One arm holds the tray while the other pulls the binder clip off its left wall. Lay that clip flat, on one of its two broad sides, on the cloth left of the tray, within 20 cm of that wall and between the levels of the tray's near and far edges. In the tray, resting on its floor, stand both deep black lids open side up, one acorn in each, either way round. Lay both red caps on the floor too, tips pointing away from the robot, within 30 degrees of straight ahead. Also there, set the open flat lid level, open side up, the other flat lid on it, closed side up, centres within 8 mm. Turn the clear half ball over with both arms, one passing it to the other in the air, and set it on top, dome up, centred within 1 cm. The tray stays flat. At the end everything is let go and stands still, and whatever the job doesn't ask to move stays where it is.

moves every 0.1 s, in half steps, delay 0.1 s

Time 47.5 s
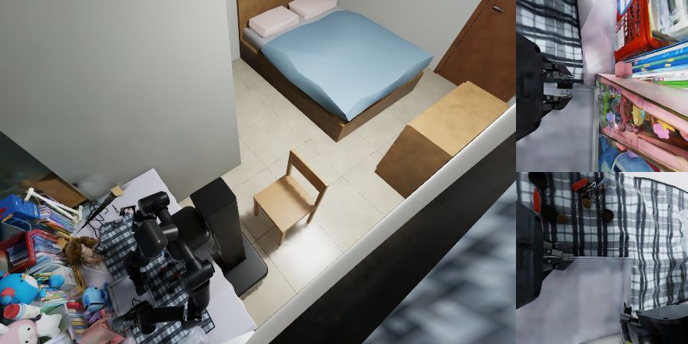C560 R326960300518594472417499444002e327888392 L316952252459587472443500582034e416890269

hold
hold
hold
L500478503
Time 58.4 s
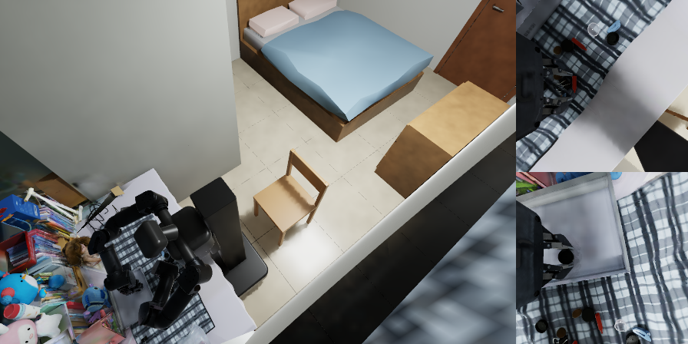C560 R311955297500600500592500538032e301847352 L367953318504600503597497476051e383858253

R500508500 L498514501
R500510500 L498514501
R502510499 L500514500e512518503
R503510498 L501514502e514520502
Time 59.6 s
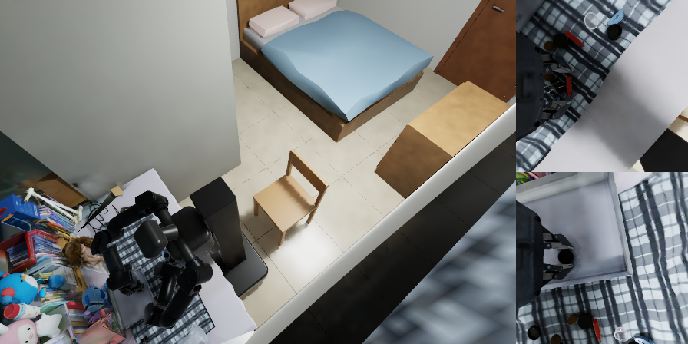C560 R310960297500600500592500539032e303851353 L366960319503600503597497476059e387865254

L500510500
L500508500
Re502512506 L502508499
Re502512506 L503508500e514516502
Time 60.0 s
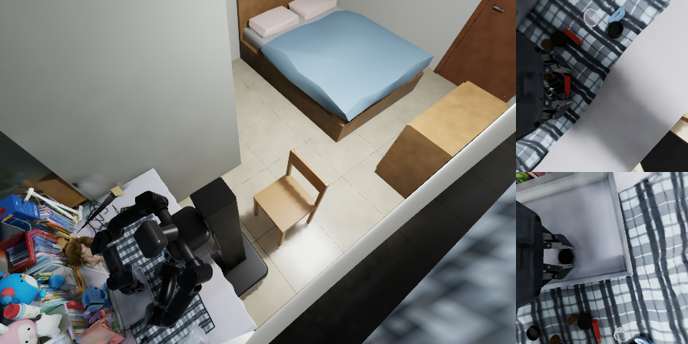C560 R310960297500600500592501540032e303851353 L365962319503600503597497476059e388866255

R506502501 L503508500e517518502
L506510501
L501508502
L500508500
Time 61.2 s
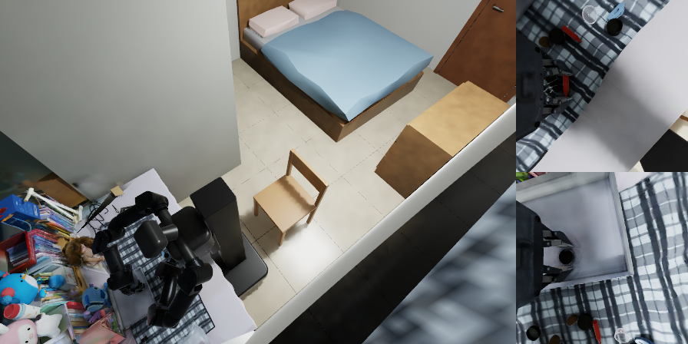C560 R311961297500600499592500539041e303852353 L366962319504600503597497476045e389867254

L500496497500500500492
L502498499500500500492
hold
hold
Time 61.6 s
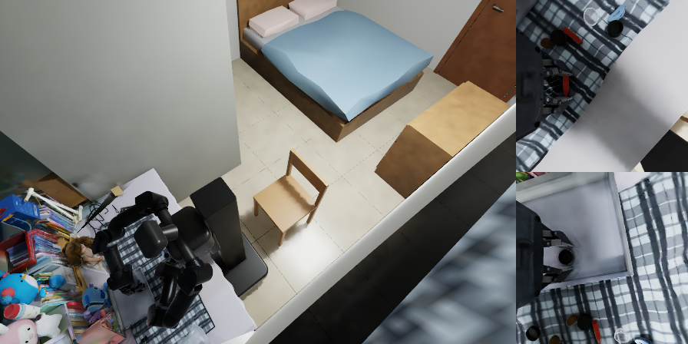C560 R310961297500600500592500539041e303852354 L366962318503600503597498476045e389866254

hold
R502476503 L497474492500504500490
R505454506500496500500 L496450485500508500490
R519440531498470501500 L484438451500542503490
R535438561498446501500 L476438425501576504490
R553462593500434500500 L461456386498594507490
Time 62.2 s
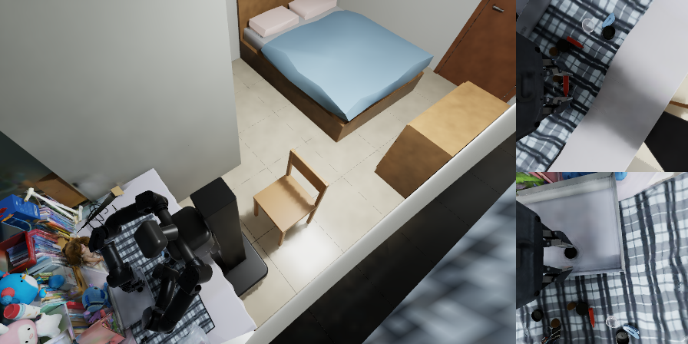C560 R314952301501600499586500551041e299847357 L365953315504600505589499455044e387856248

R556484603500432500500 L455476372495600507490e502372450
R563496616503430500500 L442490365495602507490e497398474
R563498616501430502500 L434496364497606505490e482416499
R562498614503432500500 L416496370494612505490e459434525
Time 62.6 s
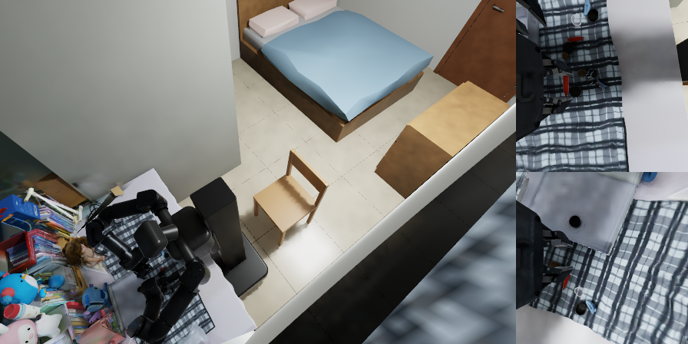C560 R328949324500600499546501589041e293836364 L356949294502600505534504406044e383833242

R562498614503434500500 L405496379494614505490e447456542
R556502601503440500500 L392496402494608505490
R552508592503446500500 L386496427494596505490
R537520570503456500500 L403502457494584502490e458512551
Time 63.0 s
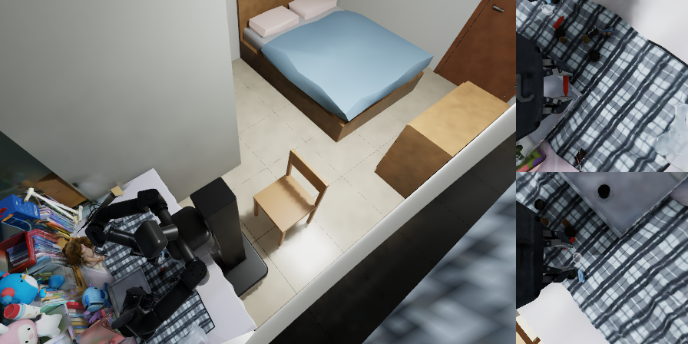C560 R338949341500600499509501600041e293831362 L339949277501600503464503407044e375826248

R529530556503464500500 L419510465494572502490e476526534
R518528532503478500500 L443526489501556502490
R512524521503488500500 L461536495500548500490
R504514505e501516507 L484536492499526498490
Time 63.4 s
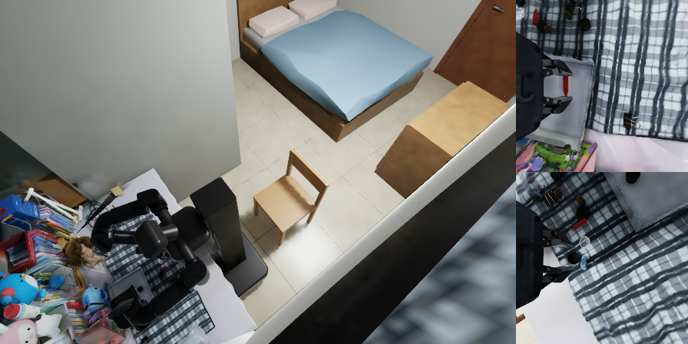C560 R343954350500600500488500599041e296833356 L324951271500600501423500436044e369829256

R501506504e496512514 L494532499500508500490
R501502504 L498518501e509528495
L500506503e508516494
hold
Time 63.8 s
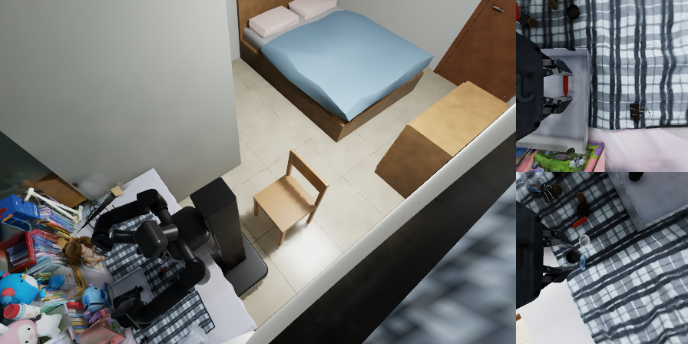C560 R343955350500600500487500599041e296835356 L322956270500600500418500443044e369834257

hold
hold
R500506500 L501506502
R500510500 L501510502
R499512498 L501510502
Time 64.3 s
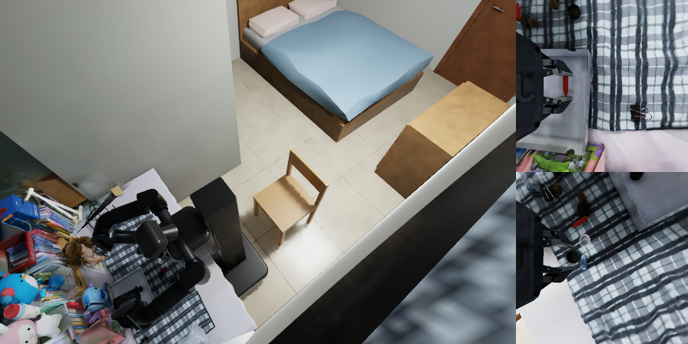C560 R343956351500600500487500599041e296836356 L322957270500600500418500442044e370836257

R500512500 L500510503e513530490
R500514500 L498512501e517536489
R500512500500500497500 L503514508
R500512500 L501512504
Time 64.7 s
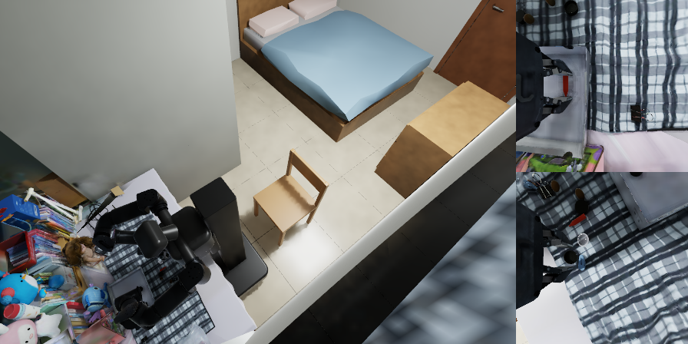C560 R343958350500600500487500599041e296837356 L322959270500600500418500442044e372840255

R497514500 L500512500
R498512501 L498510501e512524496
R498512501 L500508503e513528494
R500510500 L502510506
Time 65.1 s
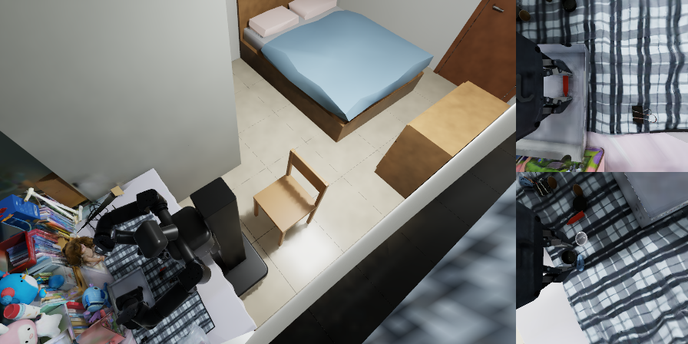C560 R343960350501600500487500599041e296839357 L322961270500600500418500442044e373843255

R500510500 L501506504
R502508499
R500508500
R500508500 Le511518494
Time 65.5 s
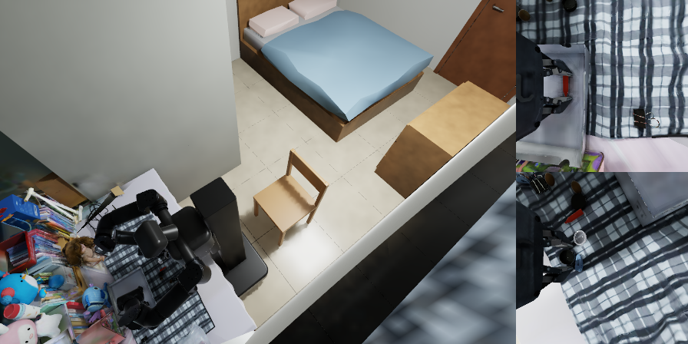C560 R343962350501600500487500599041e296840357 L323962271500600500418500442044e374845255

R500508500 Le515520493
R502508499 L504502505
R502508499
R500508500
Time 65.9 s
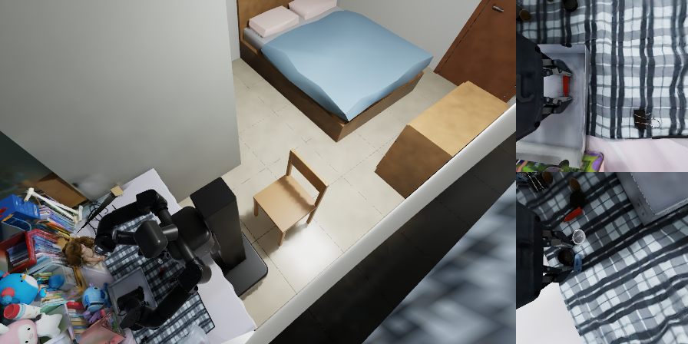C560 R343963350501600500487500599041e297840356 L322962271500600501419501442044e376847254

R500500500 L500500500
L500500500
R500498500
hold
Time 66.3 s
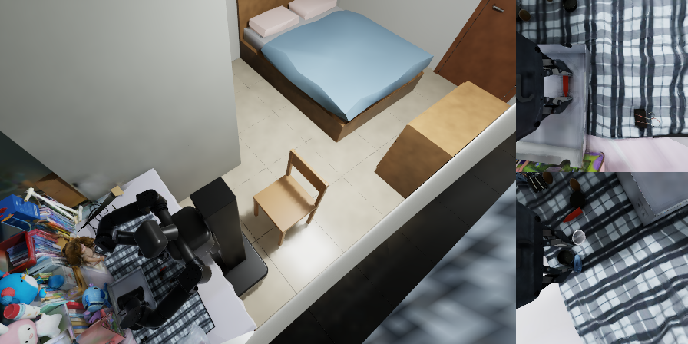C560 R343963350501600500487500599043e297841356 L322962271500600500418500442044e376847254

R500500500500500500478 L500500497500500500514
R500500500500500500478 L502500499500500500513
R500500500500500500485 L500500500500500500510
R499500498500500500490
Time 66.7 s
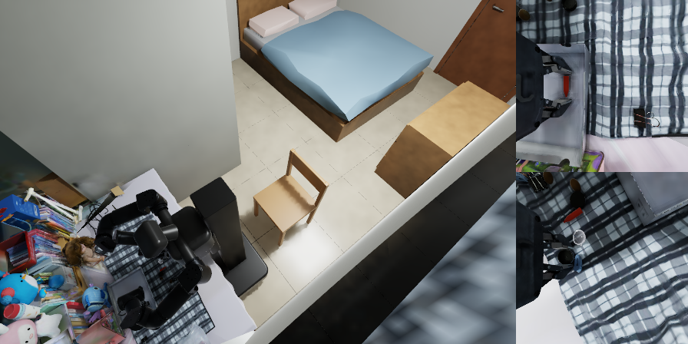C560 R343963350501600500487500599031e297840356 L322962270500600500418500442055e376847254

R500500500500500500490
R500500500500500500490
R496476495 L503476500
R494452492 L506454501
R476434460498504501490 L532436505501490502500
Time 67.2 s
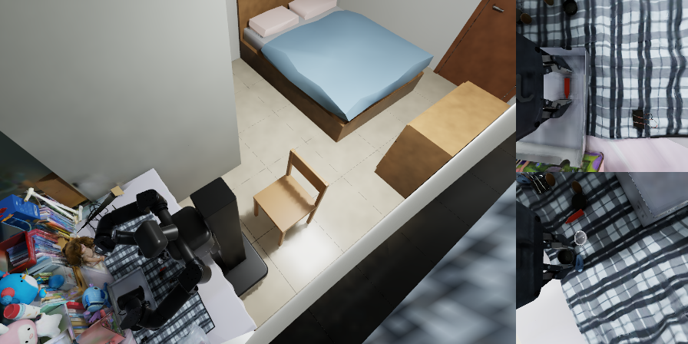C560 R343960350501600501487500599031e296838356 L324959271501600500418501442056e377846252

R461428431498510501490 L560430511501480502500
R444448399497512502490 L591452528500476500500
R435472386497512502490 L602476542501476502500e572538453
R429490378497512502490 L608496563504476499500e570562470
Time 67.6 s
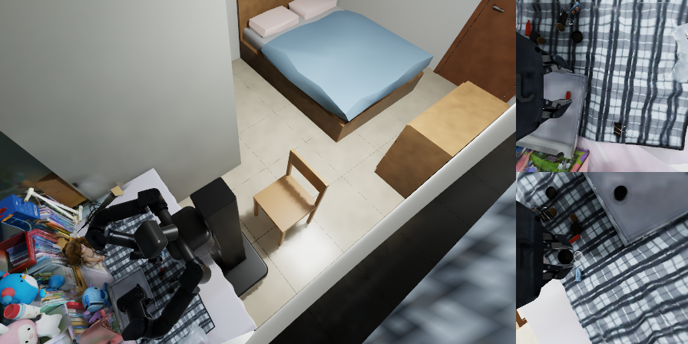C560 R336950337502600502493498600031e294826357 L337949273499600498428498431056e385843243

R431496376497512502490 L603502576504476499500
R433498380497512502490 L580508579504480499500
R436498383497512502490e507520487 L568514576504482499500
R438498386498512501490e509530485 L548522561503484498500
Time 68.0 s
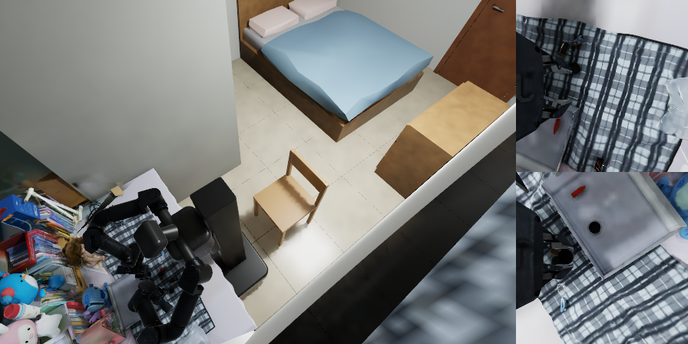C560 R323949314500600501501499600031e296824353 L355949287499600499440499420056e396855240

R442502388497512500490 L536530548503486498500e507528512
R448504396498510501490 L519528528502492499500e502516509
R454508409500510500490 L516526513
R470520432500508500490e521552481 L505514503
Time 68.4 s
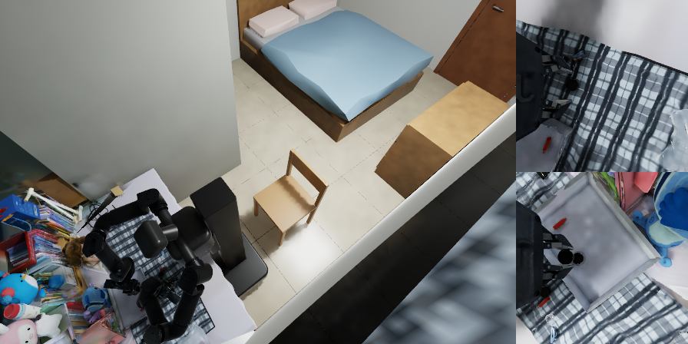C560 R310949291500600500509500600031e299831349 L361954295500600501446500416056e398860242

R477532452498508501490e520560490 L502506503
R497536477
R500530490
R502516496
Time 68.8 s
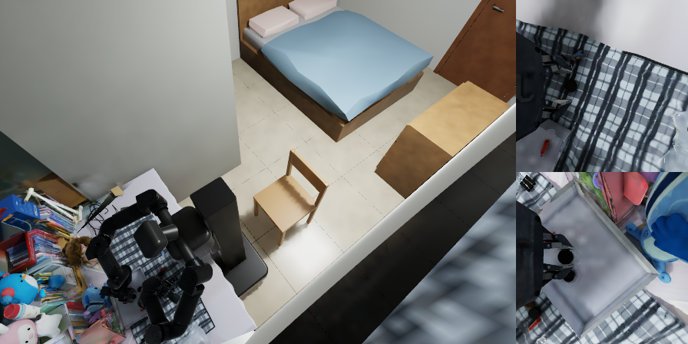C560 R306954285500600500513501599031e302838346 L361955295500600501446501416056e398861242

R502506499
hold
hold
hold
R500504500 L500506500500498500488
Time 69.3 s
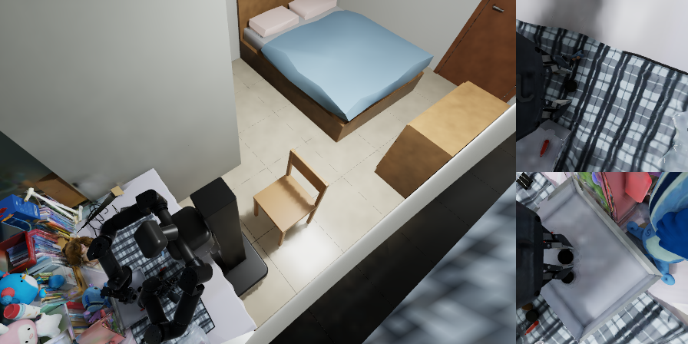C560 R306955284500600500513500599031e303840346 L361955295500600501446501416056e398861243

R500510500 L497510500498498501488
R500510500 L497512500498500501491
R501510502 L497512500
R498512501502500499490 L499512498
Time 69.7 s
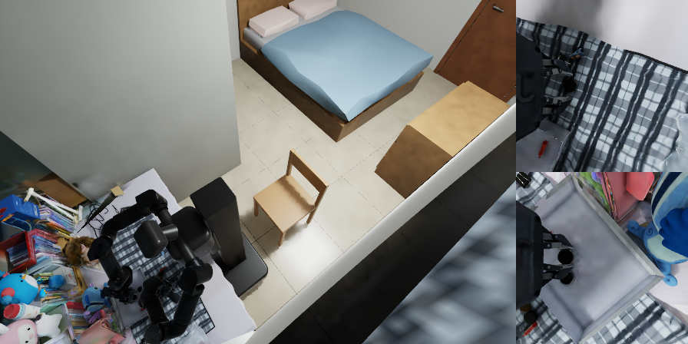C560 R307957284500600500513500599031e303841346 L361957295500600500446500416045e398862243

R498512501 L500510500
R498512501 L500512500
R501512502e502518506 L498514501
R500512503e502516506 L499512498
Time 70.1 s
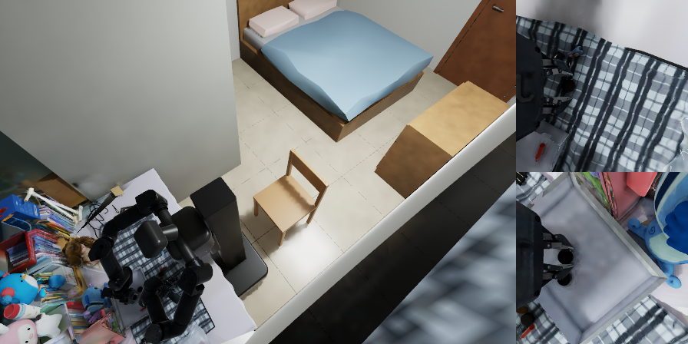C560 R306959284500600500512500599031e304843345 L361959295500600500446500416044e398863244

R501510504 L500510500
R497508502 L500508500
R498506501 L500508500
L499508498
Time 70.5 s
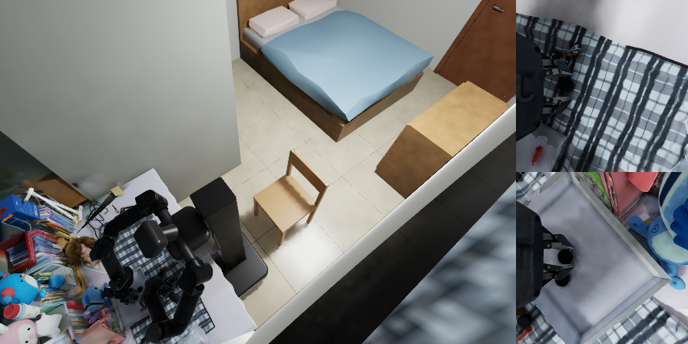C560 R306960284500600501513499599031e305845346 L361961295500600500446500416044e398863245

L500508500
L500506500
L500500500
hold
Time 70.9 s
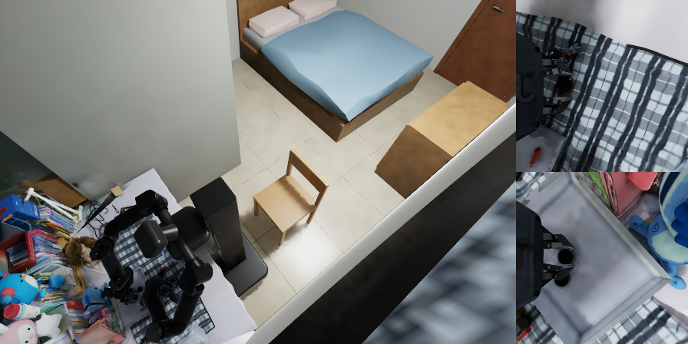C560 R306960284500600501513499599031e305845346 L360962295500600500446500416044e398864245

L500498500
L500496500
hold
R500500500500500500514 L499498498500500500477
R500500500500500500511 L500498500500500500477
R500500500500500500508 L500498500500500500484
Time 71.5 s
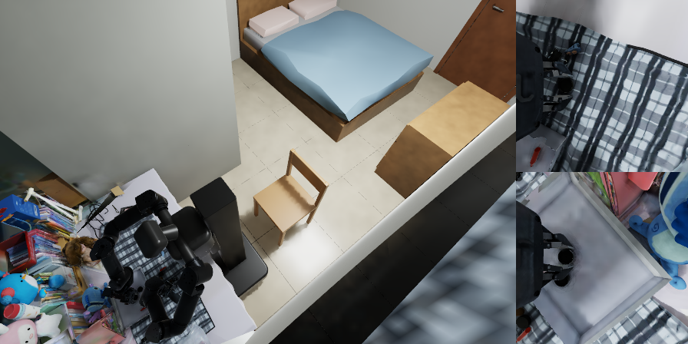C560 R306961284500600501513499599041e305845346 L361962295500600500447500415031e397864245

L500498500500500500490
L500498500500500500491
L500498500500500500491
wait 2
R502474503497502500500 L496478495
R504450505496504498500 L494456492
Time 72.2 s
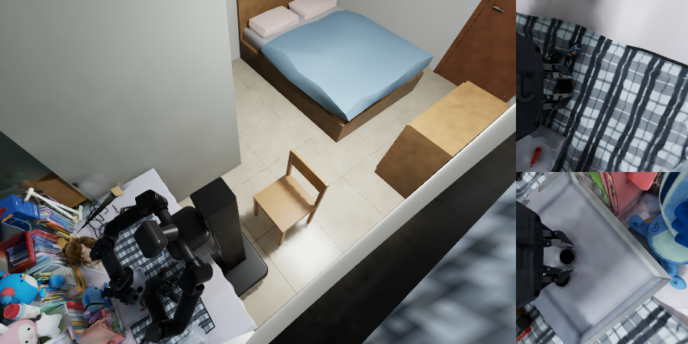C560 R307960285501600500513500599041e302843349 L361960295501600500446501416031e399862243

R521432524479532489500 L466438473510482513490
R541426542461558480500 L445430457519466524490
R568452579469568474500 L419450439519456521490
R583476592478570472500 L401472443518454516490
